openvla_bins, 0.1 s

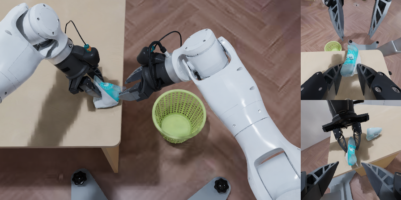R -64 -33 834, -80 27 54, 24 -68 69, 65. L -146 -33 861, 49 53 69, -9 82 -57, 33. Camera 818, 0 -42 -91

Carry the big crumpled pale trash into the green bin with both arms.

123 129 132 128 130 131 193 128 128 128 128 128 128 0
